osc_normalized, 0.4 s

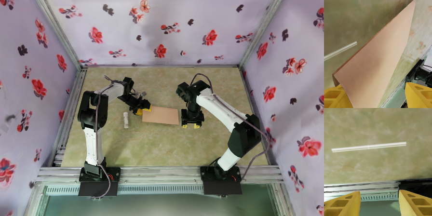R 197 -147 167, -19 0 -98, -6 -100 1, 39. L 335 78 71, -22 -72 -66, -1 -67 74, 50. Camera -175 -1 960, 51 -1 -86, -1 -100 0

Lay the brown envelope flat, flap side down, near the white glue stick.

[0.000, 0.000, 0.000, 0.000, 0.000, 0.000, 0.14, -0.004, 0.097, -0.056, 0.115, 0.008, -0.010, -0.08]
